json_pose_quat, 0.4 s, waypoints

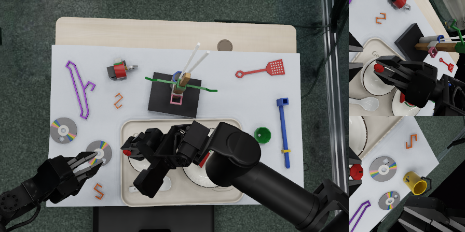R 252 73 122, -9 67 -73, 70 57 43, 22. L 227 155 187, 34 -59 -73, -82 -57 9, 16. Camera 298 16 867, 6 -8 -100, 1 -100 8
{"right": {"position": [0.252, 0.073, 0.122], "rotation": [0.178, -0.340, -0.867, -0.320], "gripper": 0.022}, "left": {"position": [0.227, 0.155, 0.187], "rotation": [0.206, 0.833, -0.414, 0.305], "gripper": 0.016}}

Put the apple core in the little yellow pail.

{"right": {"position": [0.252, 0.095, 0.128], "rotation": [0.208, -0.512, -0.767, -0.328], "gripper": 0.000}, "left": {"rotation": [0.205, 0.833, -0.414, 0.304]}}
